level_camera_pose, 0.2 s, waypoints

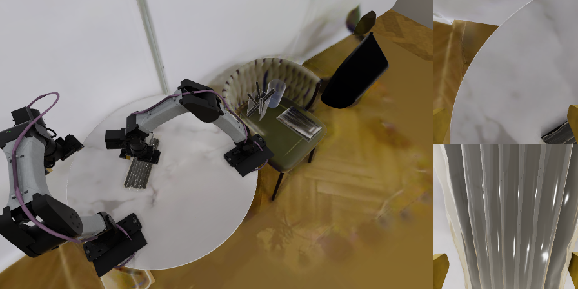R -317 841 424, -20 98 4, 97 21 -11, 94. L -529 689 350, -25 94 21, 65 1 76, 94. Camera 877, 0 86 51, 100 0 0
R421710356480598504597521489094 L368672337475594521565501576094

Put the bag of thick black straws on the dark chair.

R422714357497600501599503487094 L368672337474594520564501577094
